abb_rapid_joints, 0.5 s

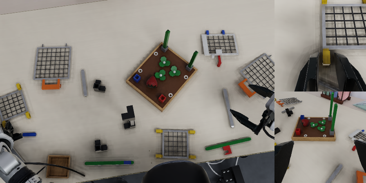R joints 19 -70 -35 -11 61 19 52, 265 -233 176, 68 68 -29, 71 -70 1, 83. L joints -26 47 34 40 -7 39 -35, 286 459 11, 71 22 -67, 31 -95 1, 21. Camera 81 62 938, 29 -2 -96, -8 -100 0
T_ROB_R: MoveAbsJ [19.0,-69.7,-35.4,-11.4,61.1,19.0,52.3], vmax, fine, tool0;
T_ROB_R: g_MoveTo 82.8;
T_ROB_L: MoveAbsJ [-25.6,46.8,33.5,39.7,-7.0,38.8,-34.8], vmax, fine, tool0;
T_ROB_L: g_MoveTo 20.7;

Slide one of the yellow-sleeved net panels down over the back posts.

T_ROB_R: g_MoveTo 41.8;
T_ROB_L: MoveAbsJ [-25.7,46.8,33.4,39.8,-6.7,38.7,-34.8], vmax, fine, tool0;
T_ROB_L: g_MoveTo 0.0;
